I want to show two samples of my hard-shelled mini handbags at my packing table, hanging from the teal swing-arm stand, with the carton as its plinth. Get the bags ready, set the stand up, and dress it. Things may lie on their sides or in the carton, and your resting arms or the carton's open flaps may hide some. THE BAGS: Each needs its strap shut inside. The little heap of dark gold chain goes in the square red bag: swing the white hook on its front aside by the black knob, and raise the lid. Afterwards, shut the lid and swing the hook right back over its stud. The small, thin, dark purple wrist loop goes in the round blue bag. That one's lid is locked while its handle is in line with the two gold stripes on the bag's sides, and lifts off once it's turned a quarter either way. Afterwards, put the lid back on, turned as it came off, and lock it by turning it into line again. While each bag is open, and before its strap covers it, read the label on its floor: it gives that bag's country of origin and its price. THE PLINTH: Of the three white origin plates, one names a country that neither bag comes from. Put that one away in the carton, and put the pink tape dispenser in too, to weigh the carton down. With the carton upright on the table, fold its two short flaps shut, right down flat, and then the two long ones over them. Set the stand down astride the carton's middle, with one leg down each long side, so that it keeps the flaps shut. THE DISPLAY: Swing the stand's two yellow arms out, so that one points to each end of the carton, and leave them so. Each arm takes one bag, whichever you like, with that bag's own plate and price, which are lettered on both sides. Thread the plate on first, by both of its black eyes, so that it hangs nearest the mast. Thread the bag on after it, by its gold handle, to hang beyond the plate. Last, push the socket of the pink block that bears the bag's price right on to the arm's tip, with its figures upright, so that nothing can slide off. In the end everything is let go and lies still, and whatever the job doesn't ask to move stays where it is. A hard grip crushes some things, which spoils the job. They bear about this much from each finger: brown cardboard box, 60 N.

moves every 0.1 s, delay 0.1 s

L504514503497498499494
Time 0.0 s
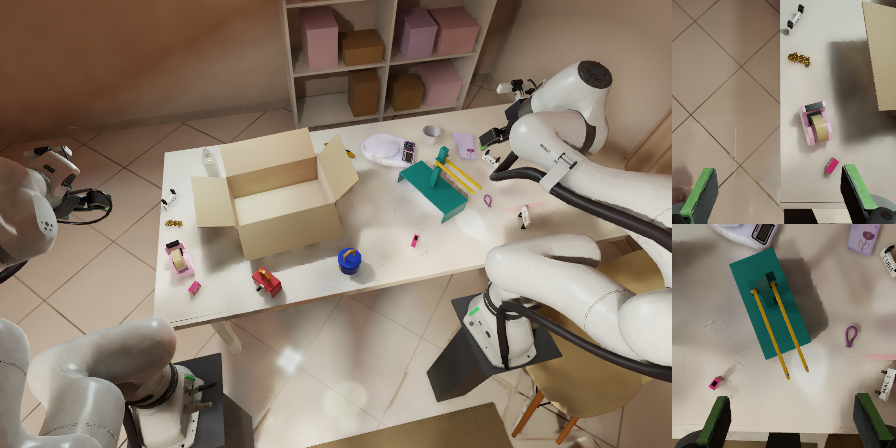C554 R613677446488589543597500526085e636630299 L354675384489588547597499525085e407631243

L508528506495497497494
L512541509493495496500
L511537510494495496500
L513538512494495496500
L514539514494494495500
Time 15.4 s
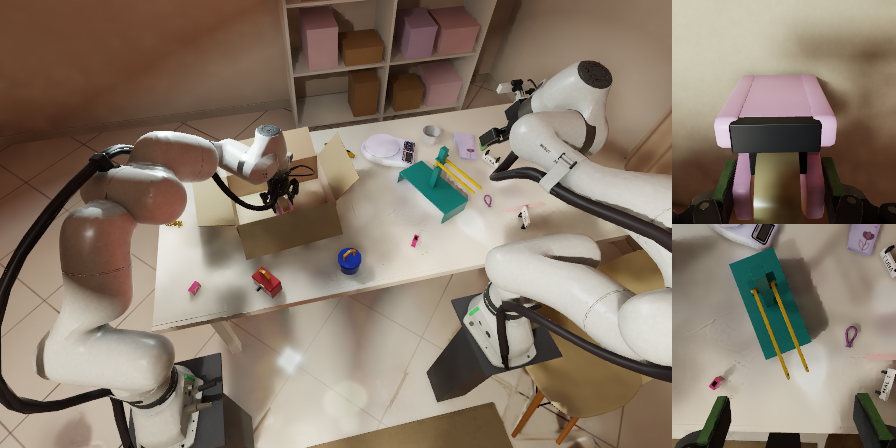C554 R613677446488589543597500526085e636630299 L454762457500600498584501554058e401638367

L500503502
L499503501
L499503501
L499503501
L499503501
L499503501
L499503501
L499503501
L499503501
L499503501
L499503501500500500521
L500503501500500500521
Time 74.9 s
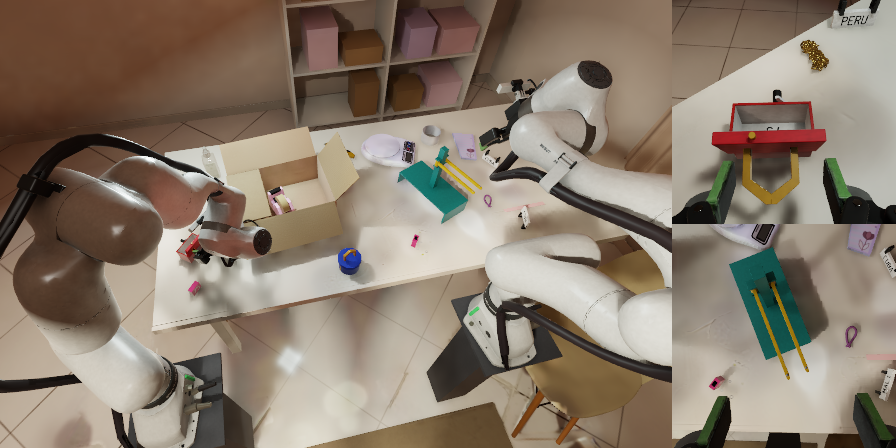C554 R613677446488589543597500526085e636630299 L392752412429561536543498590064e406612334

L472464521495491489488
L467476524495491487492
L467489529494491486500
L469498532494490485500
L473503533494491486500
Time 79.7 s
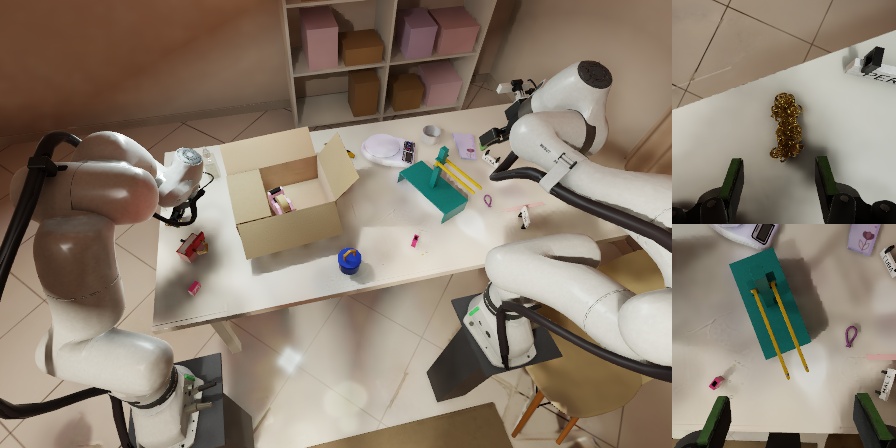C554 R613677446488589543597500526085e636630299 L361761442458591503509501600052e393623354

hold
L499508503
L497513505
L497518506501499500500
L496519507
L496520509
L495520511
L495519512
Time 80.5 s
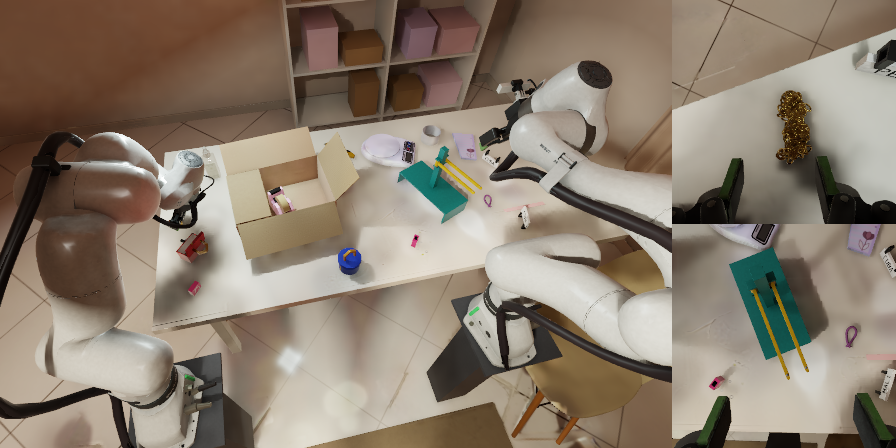C554 R613677446488589543597500526085e636630299 L361764441458591502510502600052e393624355

L494519513503499500500
L493519513503499500500
L493519513503499501500
L493516513503499501500
L494513513503499501500
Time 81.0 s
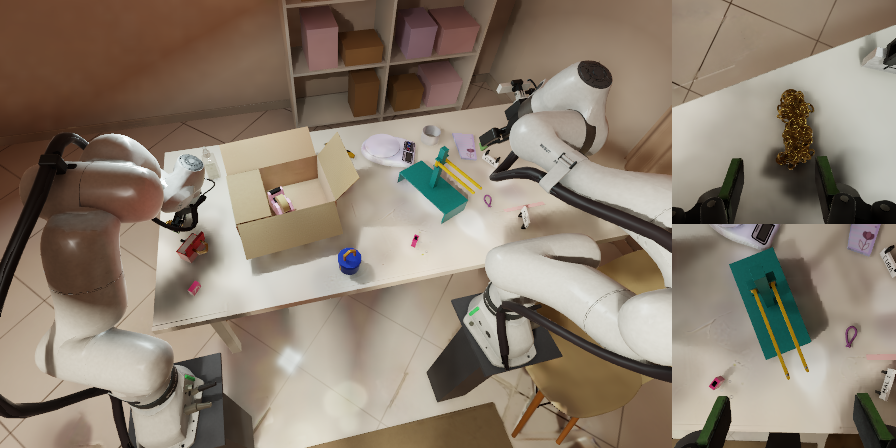C554 R613677446488589543597500526085e636630299 L361768441458591501510503599052e393626357

L495510513504499501500
L495509513504499501500
L495508512504499501500
L495508511503499501500
L495508510
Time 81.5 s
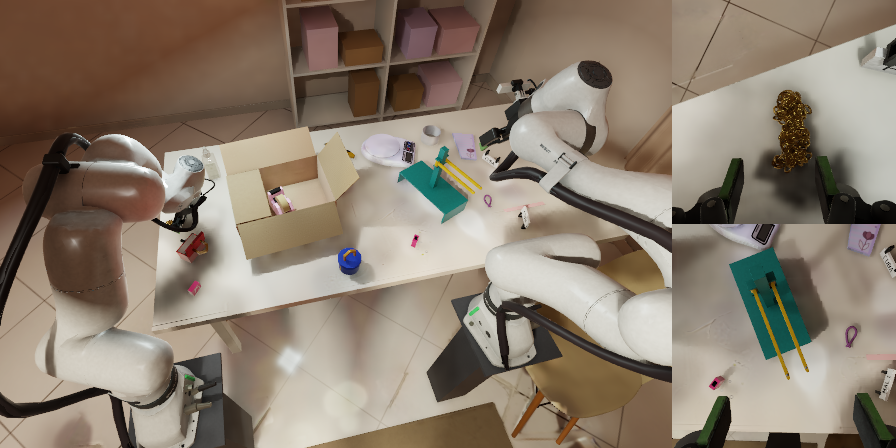C554 R613677446488589543597500526085e636630299 L360769442458591502509502600052e393627358

L497506507
L498503505
L500500502
L500498500
L501497499
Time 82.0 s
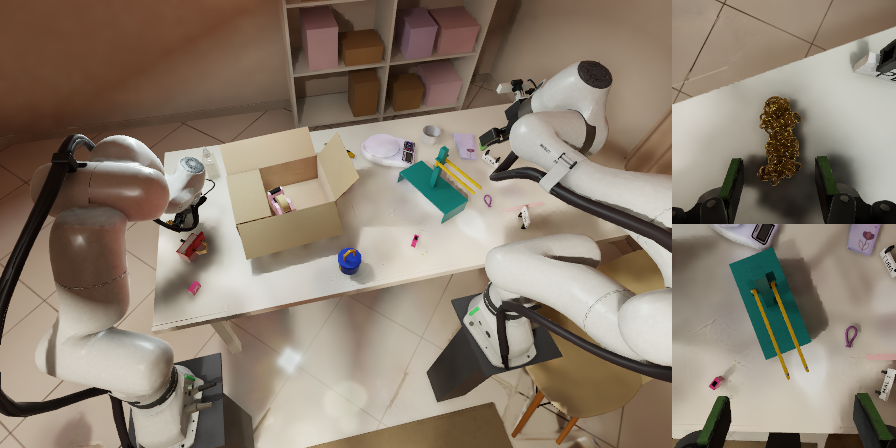C554 R613677446488589543597500526085e636630299 L359771444458590504509500600052e394629361

L500498498
L500498498
L500498498
L500498498
L501498498
L501498498
L501498498
L501498498500500499460
L500498498500500499460
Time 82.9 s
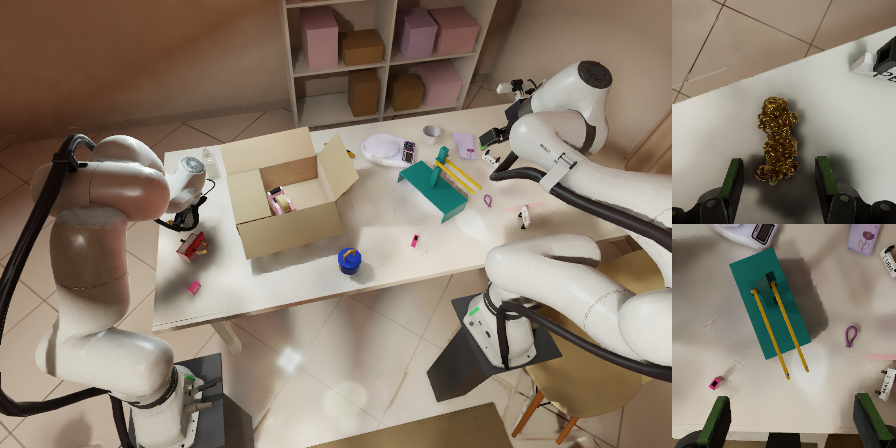C554 R613677446488589543597500526085e636630299 L359771445457590504509500600051e394629361

L500498498500500500460
L500499497500500500461
L500500497500500500471
L500500497500500500475
L500500498500500500475
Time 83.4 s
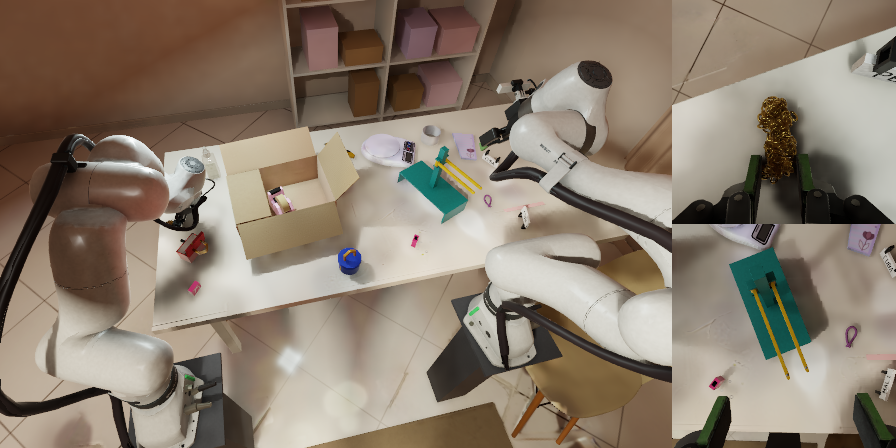C554 R613677446488589543597500526085e636630299 L359771444457590504509500600025e394629360

L500500500500500500475
hold
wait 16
L501483498501498499490
L502465497502496497490
L506459492505490493490
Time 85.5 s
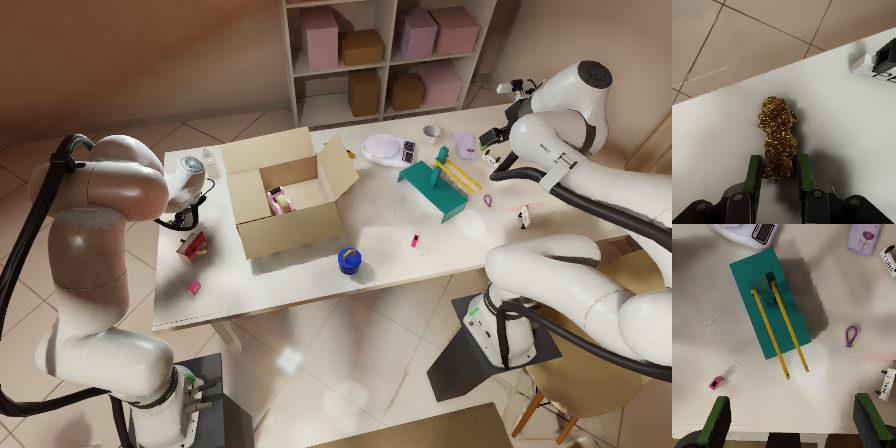C554 R613677446488589543597500526085e636630299 L359769445458590505509499600025e393628359

L509459483507485489490
L512468474508481486490
L513477469508479485490
L516483470508478484490
L518485472508478483490
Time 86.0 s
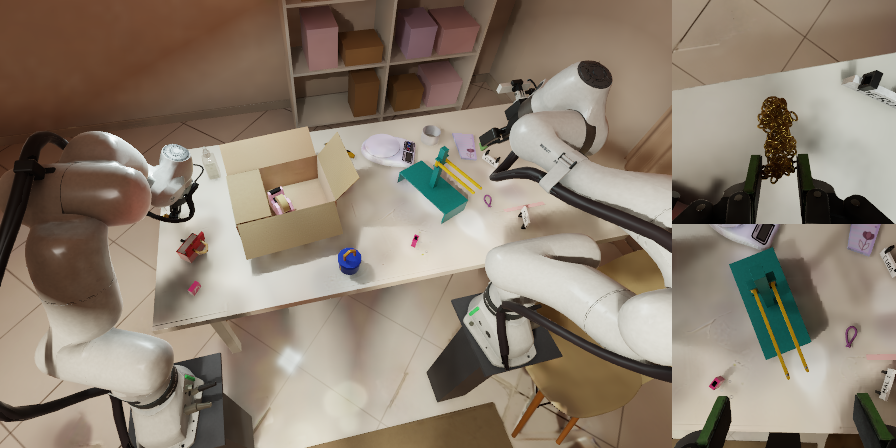C554 R613677446488589543597500526085e636630299 L361757443466594508491489599025e391620350

L519486474508478482490
L518485476508478482490
L518484476508478482490
L517483476507478483490
L517483477507478483490
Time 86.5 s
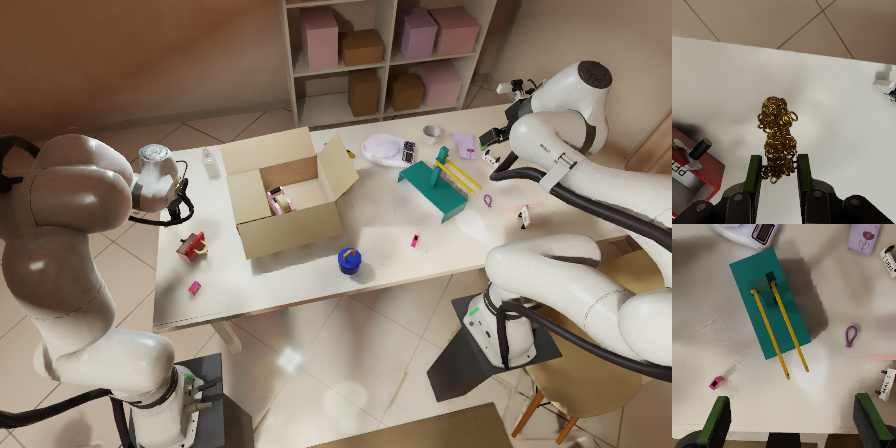C554 R613677446488589543597500526085e636630299 L366752436482598510462484591025e388614341

L517483477506478483490
L517483478505478483490
L517482478505478483490
L517482479504478483490
L516482479504479482490
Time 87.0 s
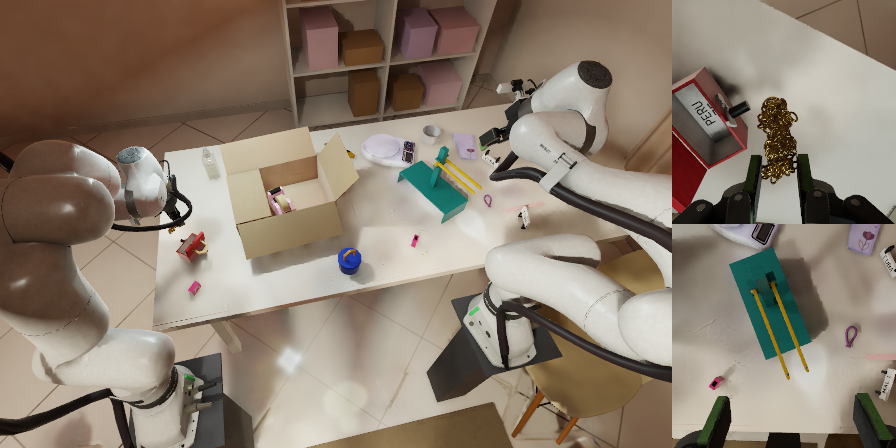C554 R613677446488589543597500526085e636630299 L371747430498599514435488575025e386610332

L516482478503479482490
L516482478502480482490
L516482477500481482490
L517481477500482482490
L514488482500487486490
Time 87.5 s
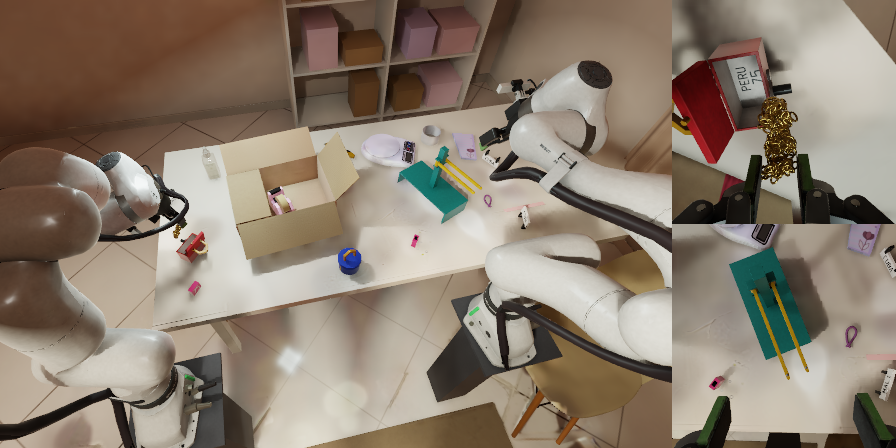C554 R613677446488589543597500526085e636630299 L375742425514597519415502553025e386607324

L512495486500492489490
L510501490500495492490
L509505492500497494490
L508507494500498495490
L507506496500499496490
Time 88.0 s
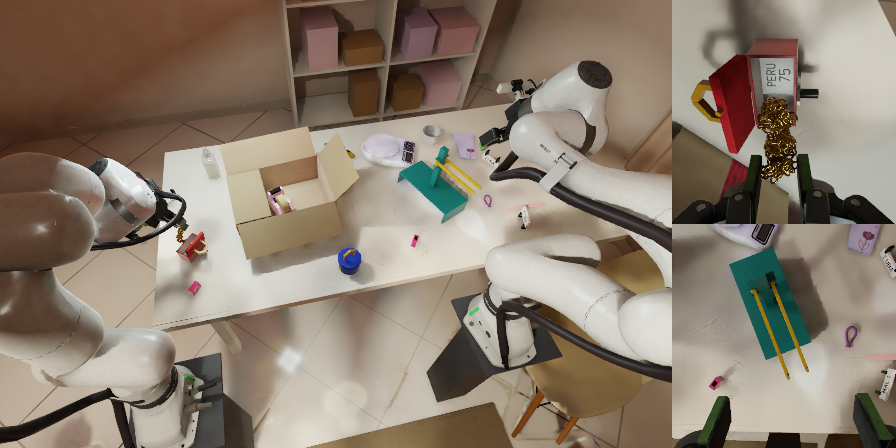C554 R613677446488589543597500526085e636630299 L377741421521596520410511543025e386606320

L506505498500500497490
L505503500501501497490
L504503500501502498490
L504502500
L504502500
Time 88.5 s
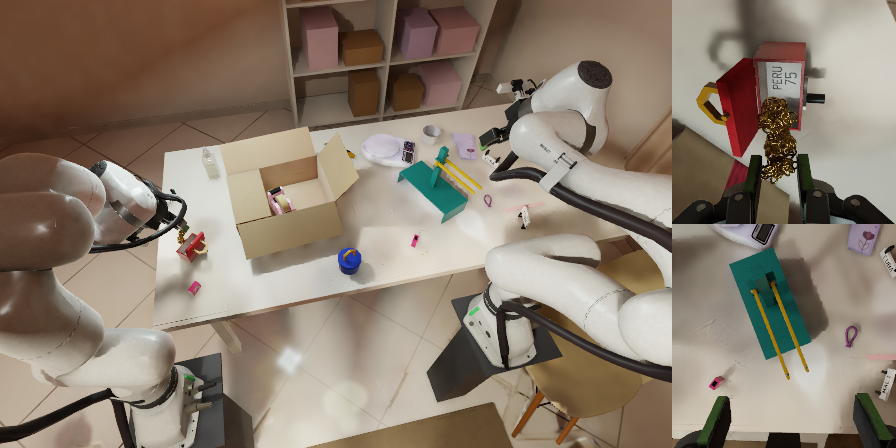C554 R613677446488589543597500526085e636630299 L378742420522595521410512541025e386606320

L503502500
L501502500
hold
hold
hold
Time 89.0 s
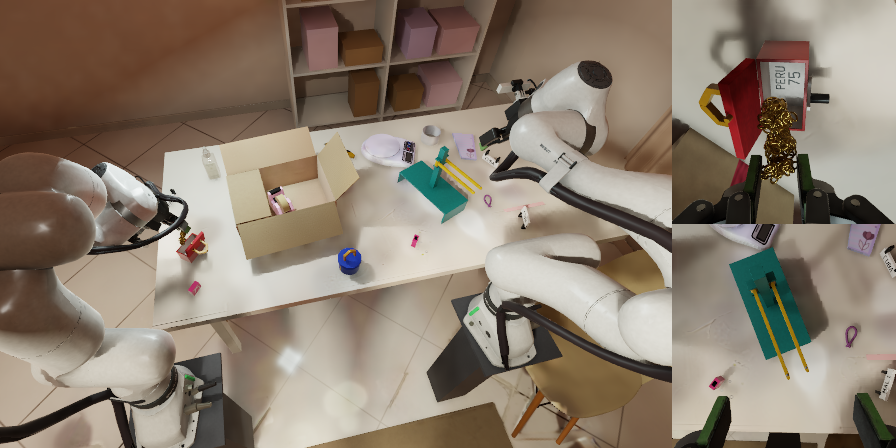C554 R613677446488589543597500526085e636630299 L378743420524595521411513543025e386606321

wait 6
L502504501
L502509501
L502514501
L501519501
L499522502
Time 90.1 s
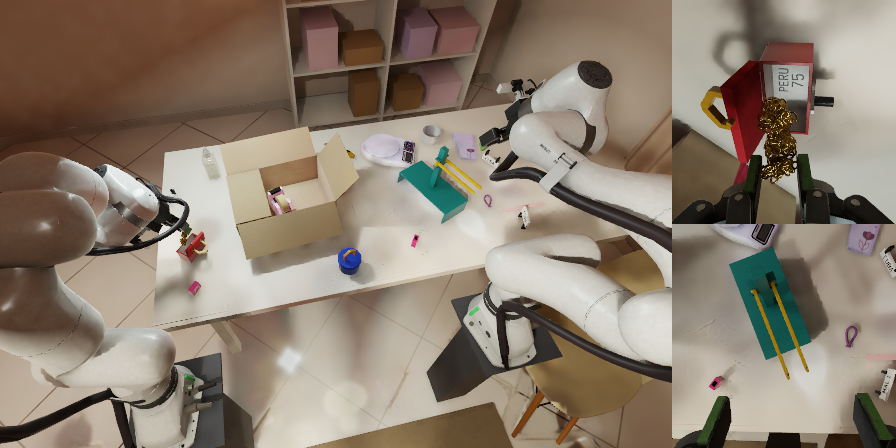C554 R613677446488589543597500526085e636630299 L379745419525595520411515543025e386606322

L498523503
L497522504
L496520505
L496517505
L496512505
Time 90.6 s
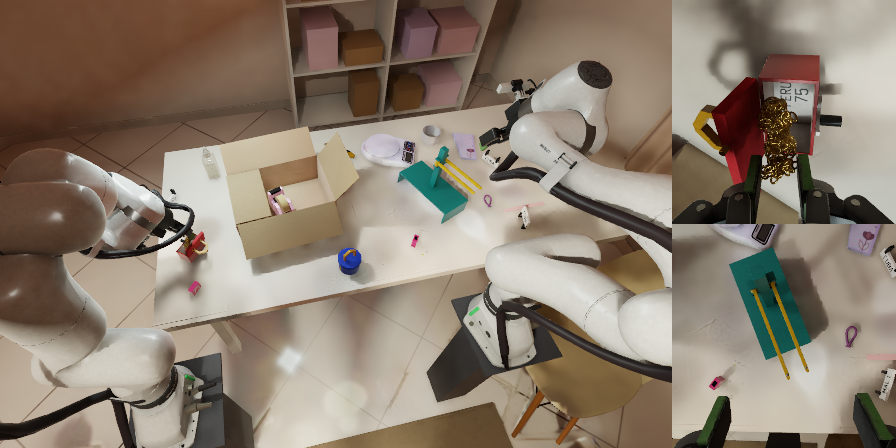C554 R613677446488589543597500526085e636630299 L380752419526594520411516543025e386608328

L496511504
L495510504
L495511503
L495512503
L495510503
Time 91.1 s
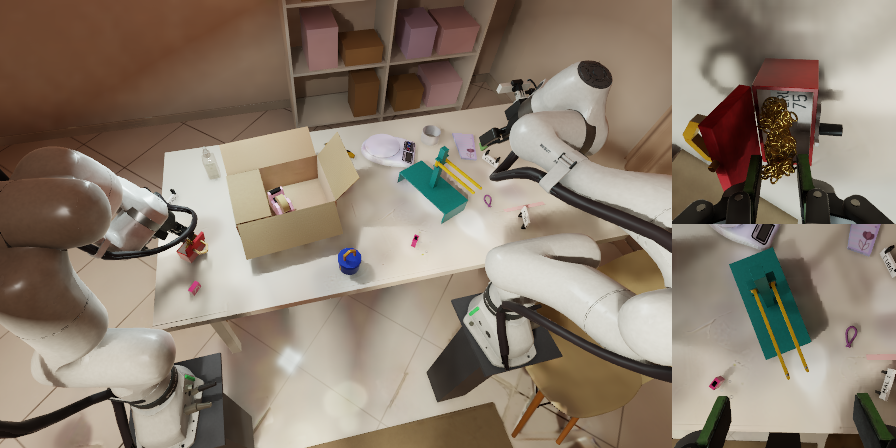C554 R613677446488589543597500526085e636630299 L380755419526594520411516543025e386609331

L495507503
L495504503
L495503503
L495502502
L495502502
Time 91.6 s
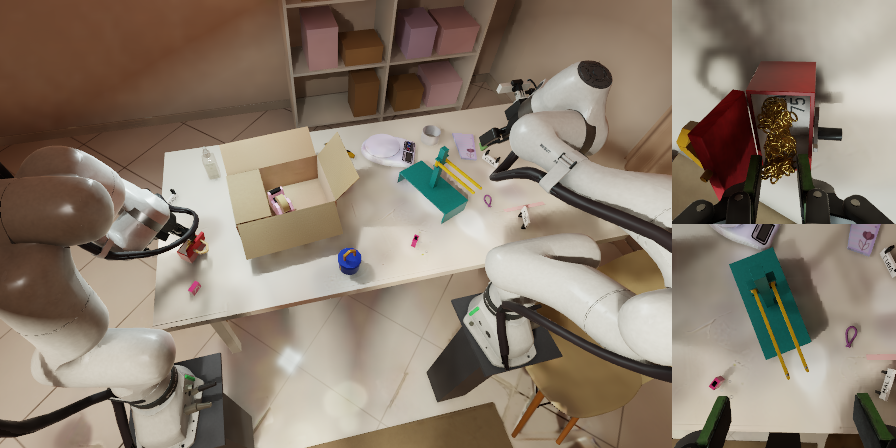C554 R613677446488589543597500526085e636630299 L380756420526595520411515543025e386610333

L496502501
L498502500
hold
hold
hold
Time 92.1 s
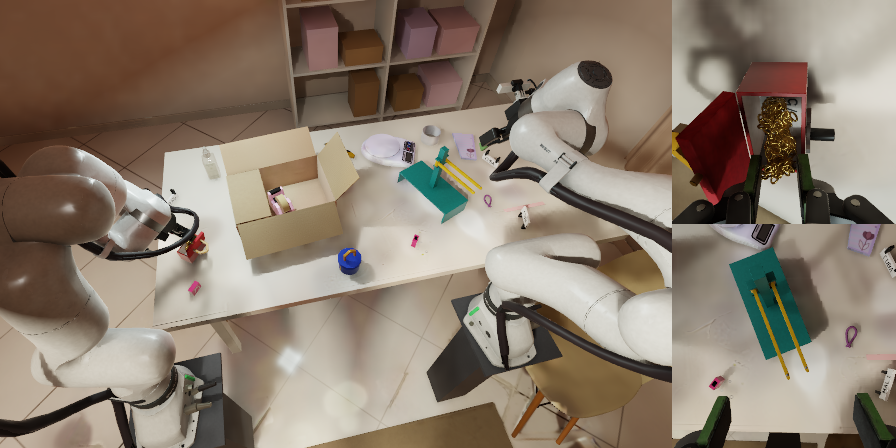C554 R613677446488589543597500526085e636630299 L379757420524595521411513543025e386610334

hold
hold
L500499499500500499514
L500499499500500499511
L500499499500500499511
hold
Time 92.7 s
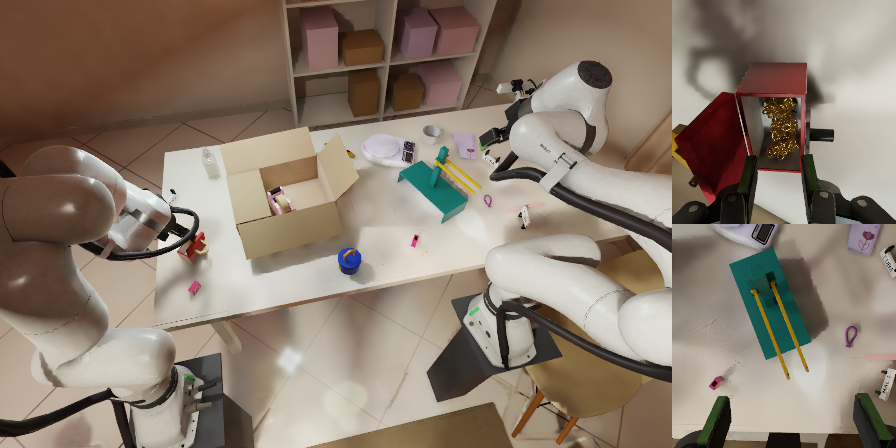C554 R613677446488589543597500526085e636630299 L379757420524595521411513543034e386610334

hold
hold
hold
hold
hold
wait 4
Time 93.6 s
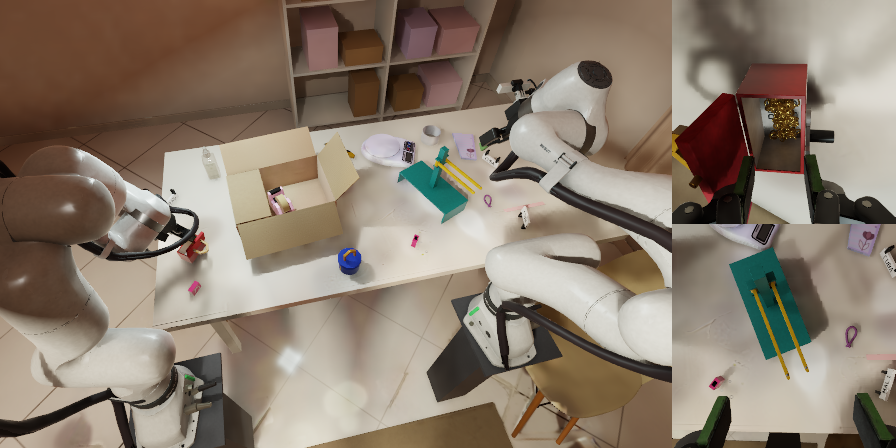C554 R613677446488589543597500526085e636630299 L379757420524595521411514543036e386610334

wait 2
L501485500500504502500
L501471499501508503500
L502470497501515506500
L502473494502519508500
L503482490501522509500
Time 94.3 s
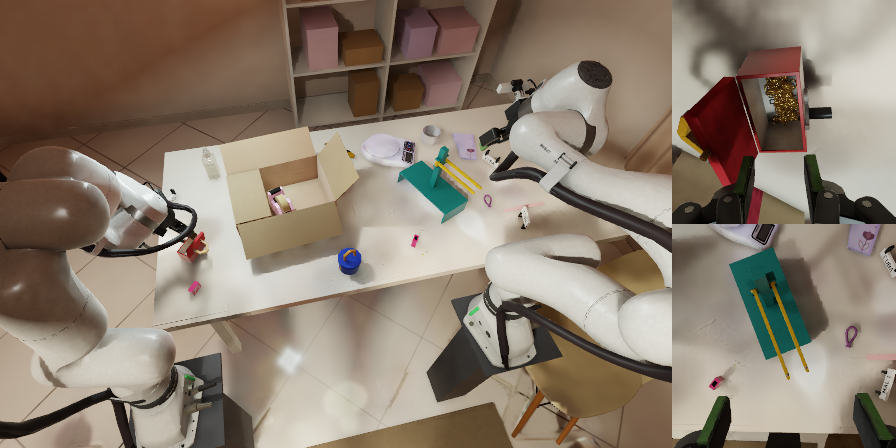C554 R613677446488589543597500526085e636630299 L380751421524595520416510552036e386609330

L504490488501524510500
L504494489501526510500
L504496490501527511500
L505496491501527510512
L505496491500528510512
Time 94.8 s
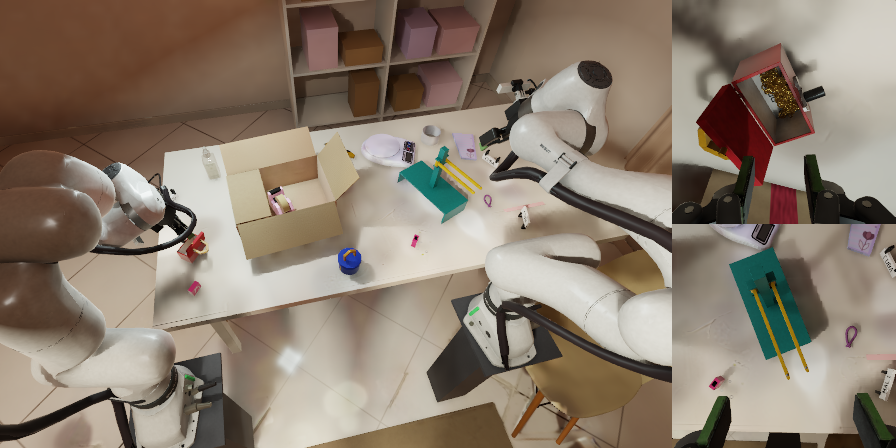C554 R613677446488589543597500526085e636630299 L381747419519597516434501575037e386607324

L505496492500528509509
L505496492500528509500
L505497492500528509500
L506497493500528509500
L506497493500529509500
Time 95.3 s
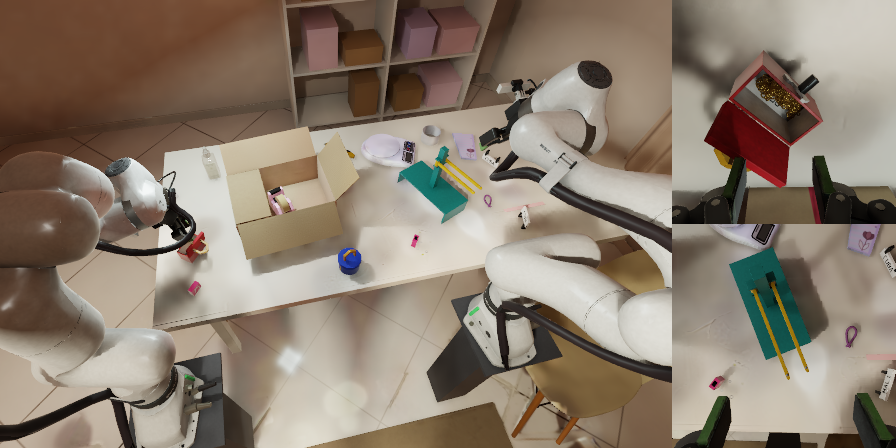C554 R613677446488589543597500526085e636630299 L382746417514598510464495593048e387606322

L506497493499529508500
L506496493499529508500
L506496493499528508500
L506496494499528508500
L506496494498529507500
